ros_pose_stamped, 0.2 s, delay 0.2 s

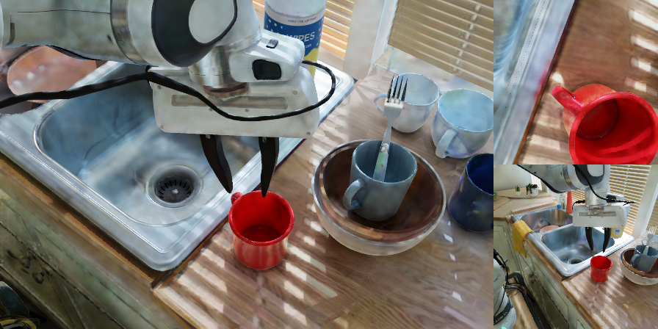R 401 -117 342, -14 -27 -95, 39 -90 20, 44. Camera 62 -380 900, 51 39 -77, 61 -79 0
pose: {position: {x: 0.4009, y: -0.1167, z: 0.3419}, orientation: {x: 0.970, y: 0.189, z: -0.098, w: 0.120}}
gripper: {position: 0.0441}

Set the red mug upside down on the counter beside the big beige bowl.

pose: {position: {x: 0.4217, y: -0.0601, z: 0.3262}, orientation: {x: 0.824, y: 0.387, z: -0.277, w: 0.307}}
gripper: {position: 0.0472}
